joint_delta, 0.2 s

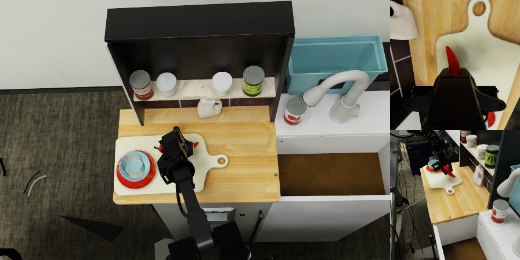R joints 19 7 28 -11 36 113, 322 99 50, 34 3 -94, -94 -7 -34, 21. Camera -1 0 937, 39 7 -92, 1 -100 -7

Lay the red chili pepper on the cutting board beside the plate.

R506512510496481496479
